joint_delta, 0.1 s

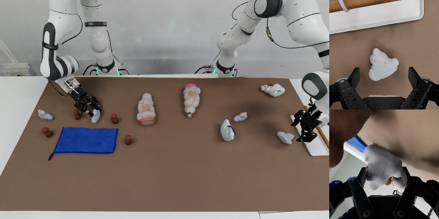R joints -76 -6 54 -160 99 117 -8, 437 -394 38, 59 68 -45, -79 35 -51, 66. L joints 21 17 -9 -107 3 125 -65, 590 629 75, 0 0 -100, 99 -13 0, 84. Camera 1036 -40 875, -59 2 -80, 1 100 2

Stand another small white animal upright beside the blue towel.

R496511502502497500499460 L500500500500500500500499
